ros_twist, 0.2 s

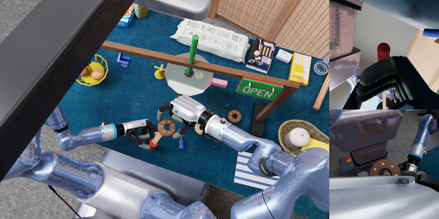R 249 -53 271, -63 40 -66, 46 88 10, 58, tips -23 68 137, -29 143 136, -29 83 76, -47 87 73, -63 88 64. L 212 -8 101, -42 -90 7, 87 -42 -26, 18, tips 32 88 132, 37 126 130, 36 85 76, 53 87 71, 70 91 66. Camera 21 -129 1083, 32 13 -94, 36 -93 0

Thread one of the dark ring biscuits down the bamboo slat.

right_twist: {linear: {x: -0.012, y: 0.027, z: 0.001}, angular: {x: 0.03, y: 0.04, z: 0.06}}
right_gripper: {position: 0.012}
right_thumb: {thumb_x: 0.000, thumb_y: 0.000, thumb_z: 0.000}
right_index: {index_x: 0.000, index_y: 0.000, index_z: 0.000}
right_middle: {middle_x: 0.000, middle_y: 0.000, middle_z: 0.000}
right_ring: {ring_x: 0.000, ring_y: 0.000, ring_z: 0.000}
right_little: {little_x: 0.000, little_y: 0.000, little_z: 0.000}
left_twist: {linear: {x: 0.000, y: 0.000, z: 0.000}, angular: {x: 0.00, y: 0.00, z: 0.00}}
left_gripper: {position: 0.000}
left_thumb: {thumb_x: 0.000, thumb_y: 0.000, thumb_z: 0.000}
left_index: {index_x: 0.000, index_y: 0.000, index_z: 0.000}
left_middle: {middle_x: 0.000, middle_y: 0.000, middle_z: 0.000}
left_ring: {ring_x: 0.000, ring_y: 0.000, ring_z: 0.000}
left_little: {little_x: 0.000, little_y: 0.000, little_z: 0.000}
